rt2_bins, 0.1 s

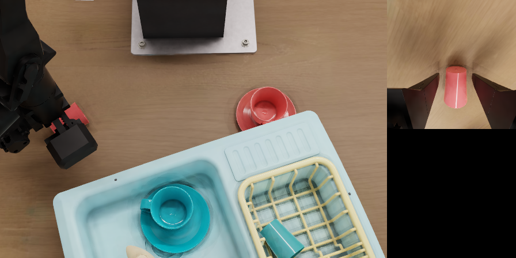R 237 -198 25, -1 1 -100, -83 -56 1, 53. Camera 539 11 787, -36 1 -93, 2 100 0

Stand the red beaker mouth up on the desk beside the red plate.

0 127 129 128 117 120 128 94
